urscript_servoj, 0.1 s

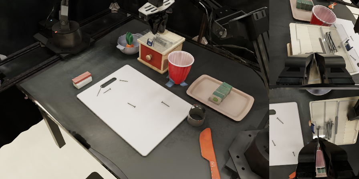R joints -17 41 -51 2 95 -11, 143 65 175, 1 9 -100, 100 -8 0, 2. L joints 55 17 14 121 -70 -90, 242 98 124, -42 -69 -58, -90 25 35, 0. Camera -473 -381 619, 52 47 -71, 67 -75 0
servoj([-0.2952, 0.7130, -0.8890, 0.0310, 1.6554, -0.1899]) # right
rq_move(247) # right
servoj([0.9676, 0.3009, 0.2500, 2.1044, -1.2197, -1.5708]) # left
rq_move(255) # left

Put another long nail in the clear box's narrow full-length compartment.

servoj([-0.3393, 0.7359, -0.8938, 0.0352, 1.6495, -0.2286]) # right
rq_move(255) # right
servoj([0.9622, 0.3089, 0.2557, 2.1132, -1.2181, -1.5714]) # left
